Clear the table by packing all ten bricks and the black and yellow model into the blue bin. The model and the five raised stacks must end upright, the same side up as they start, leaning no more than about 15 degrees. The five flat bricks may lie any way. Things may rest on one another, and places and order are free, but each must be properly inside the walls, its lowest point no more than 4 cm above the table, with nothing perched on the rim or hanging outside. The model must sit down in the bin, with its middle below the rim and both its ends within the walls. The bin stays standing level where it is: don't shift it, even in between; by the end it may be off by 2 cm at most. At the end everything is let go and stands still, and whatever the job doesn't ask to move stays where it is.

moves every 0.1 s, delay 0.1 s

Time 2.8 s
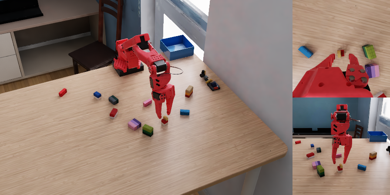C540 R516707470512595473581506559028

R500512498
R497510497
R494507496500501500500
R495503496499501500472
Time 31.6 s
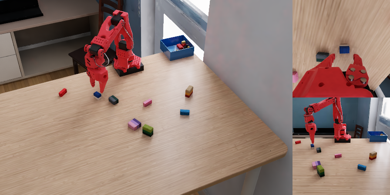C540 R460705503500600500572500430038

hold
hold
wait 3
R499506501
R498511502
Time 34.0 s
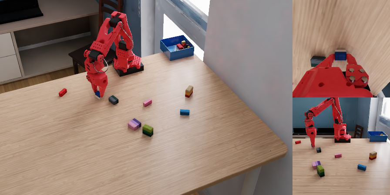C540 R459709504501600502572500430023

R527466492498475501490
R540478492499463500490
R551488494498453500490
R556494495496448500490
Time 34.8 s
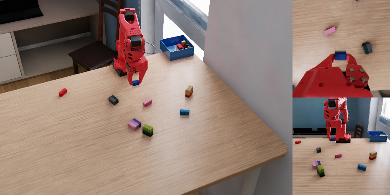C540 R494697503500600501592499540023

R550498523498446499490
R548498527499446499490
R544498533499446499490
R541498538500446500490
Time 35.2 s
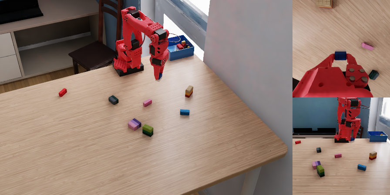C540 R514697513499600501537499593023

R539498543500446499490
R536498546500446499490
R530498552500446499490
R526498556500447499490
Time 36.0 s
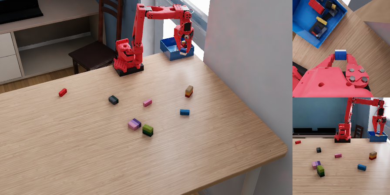C540 R538698556499600500407499537023

R492501566500453499490
R487501559500459500490
R488500541500472500490
R491500526501482499490
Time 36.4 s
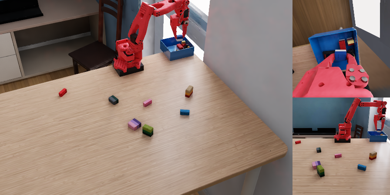C540 R535699581499600499403499476023

R495499512501491499490
R497499505500497500490
R499497502
R499497502
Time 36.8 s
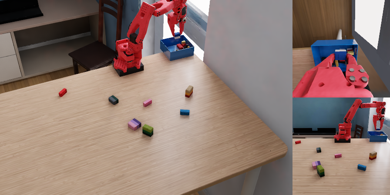C540 R533700586500600500406499465023

R499497502
R499497502
R499498501
hold
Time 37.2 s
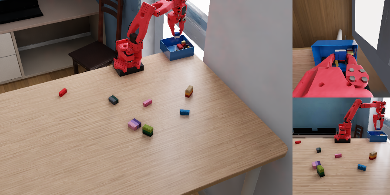C540 R533699586500600500406500465023

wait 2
R500504501501499499490
R500509501502499498490
R500518501
R500522500500499500490
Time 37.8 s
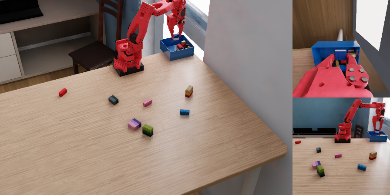C540 R532702586499600499407499464023

R499521500
R500517501
R504512500500501500506
R511506500
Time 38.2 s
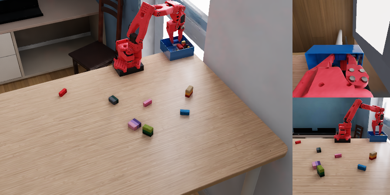C540 R532709586499600499407499464023

R509504500501501499508
R505503500502501498500
R502502499501501498514
R502502499501501499506
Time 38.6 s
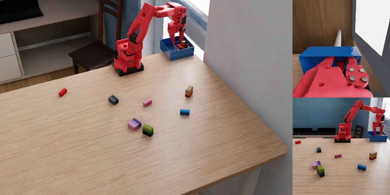C540 R534711587499600499407499463025

R503500500
R504499500
R503500500
R503500500
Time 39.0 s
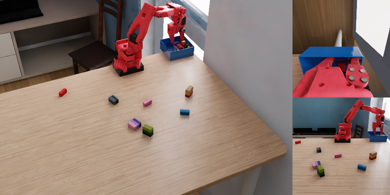C540 R533711587499600499407499463030

R502499500
R501499500
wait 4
R499493500
R498487501
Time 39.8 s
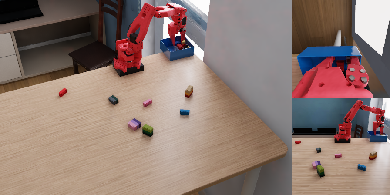C540 R534711587501600500407501464030

R499475500
R500466499500501500500
R501475489501506499500
R500489478501511499500
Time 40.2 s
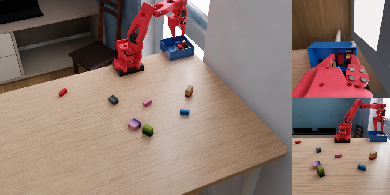C540 R534701586501600501406502465030

R497497459502520498500
R496499447503526496500
R493499441503532495500
R491499443503534494500
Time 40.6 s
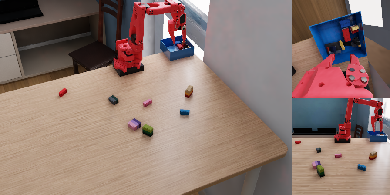C540 R533699568505600503400505495030

R490499447503534494500
R490500452502535494500
R491500456502535493500
R492500457501534493500
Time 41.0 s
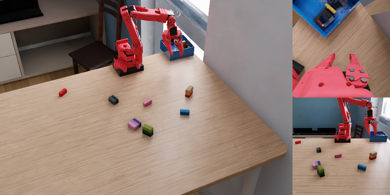C540 R529699547515599501411513544030

R494499457500534493500
R495499457500535493500
R496500455500534494500
R497500452499534494500
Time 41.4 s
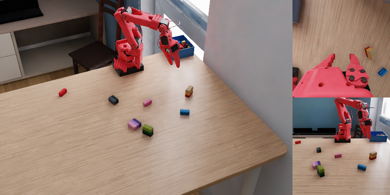C540 R527699529524597492444520580030

R495500447499534494500
R494500442498534494500
R488501436498535494500
R484502432498534495500
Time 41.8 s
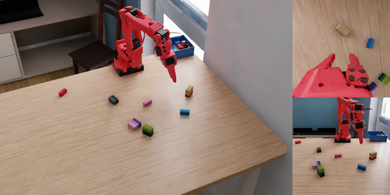C540 R524699506525594477491526596030

R475504428498534496500
R468506426498533496500
R463506431498530496500
R461507438498526497500
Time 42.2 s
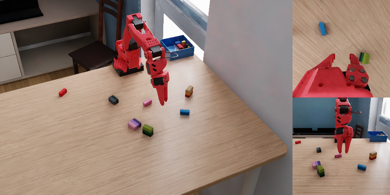C540 R514699475518590460538531587030

R469507458499518498500
R478507474500511499500
R489503488500505499500
R497501497499502499500
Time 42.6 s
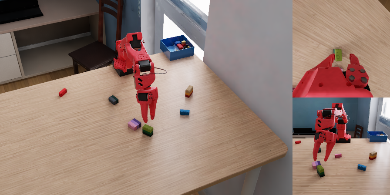C540 R503700459511588453557533575030

hold
hold
hold
hold
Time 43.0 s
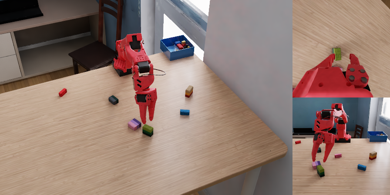C540 R503701459510588454558532575030

hold
R500504499500499500500
R500508498501498501500
R499515500503499501500
R499521503504499501500
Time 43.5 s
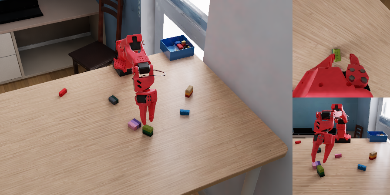C540 R503702458510588454558532575030

R499519503
R499517502
R498512500
R498508499
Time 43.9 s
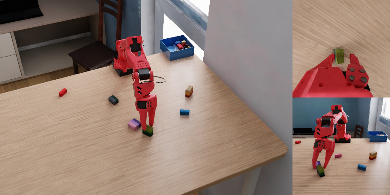C540 R503708458510589455558531575030

R498503499500499501471
R499502500500499501471
R499502501501500501482
R499502501501500500483
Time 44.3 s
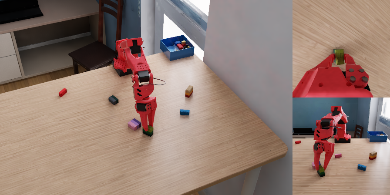C540 R502709458510589455558532575019

R499502501501500500483
R499501501501500501483
R499501500
hold
R500502501
R500502501
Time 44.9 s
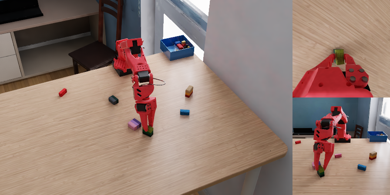C540 R502709458510589455558532575018

hold
hold
hold
hold
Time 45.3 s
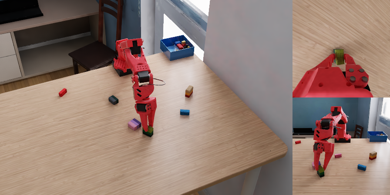C540 R502709457510589455558532575018

R500493500499500500490
R500485499498500500490
R509471507499496500490
R517461515499493500490
